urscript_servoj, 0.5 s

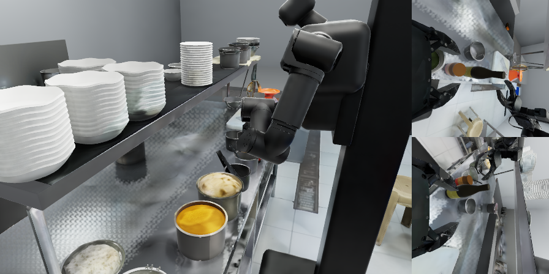R joints -5 -85 105 -73 -65 -86 9, 187 -440 191, 74 54 -40, 59 -81 1, 93. L joints -21 26 -68 -129 23 58 -3, 218 -175 169, 15 -75 -65, -98 -20 0, 86. Camera -6 1089 701, 33 -85 -40, -93 -36 0
servoj([-0.0884, -1.4839, 1.8258, -1.2777, -1.1257, -1.5062, 0.1568]) # right
rq_move(24) # right
servoj([-0.3677, 0.4546, -1.1911, -2.2487, 0.4098, 1.0191, -0.0443]) # left
rq_move(43) # left

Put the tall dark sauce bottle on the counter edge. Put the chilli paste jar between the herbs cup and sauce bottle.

servoj([-0.2881, 0.6533, -1.0309, -2.4761, 0.5050, 1.0433, -0.0304]) # left
rq_move(42) # left
